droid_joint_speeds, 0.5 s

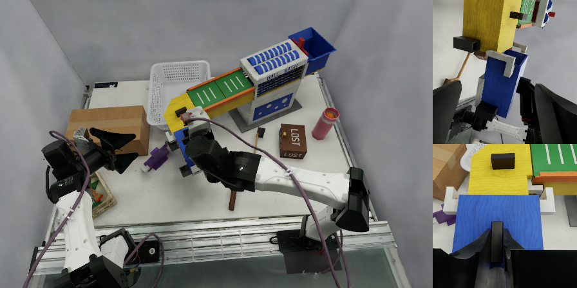R joints 68 88 80 -17 45 15, 266 52 290, 90 33 -29, 36 -93 6, 12. L joints 25 54 44 -22 60 -62, 268 248 259, 75 -61 -26, 21 -16 96, 82. Camera -141 10 932, 51 -3 -86, -7 -100 -1

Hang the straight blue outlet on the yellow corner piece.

[-0.03, 0.04, 0.01, 0.01, -0.02, -0.02, 1.00, 0.00, 0.00, 0.00, 0.00, 0.00, 0.00, 0.00]
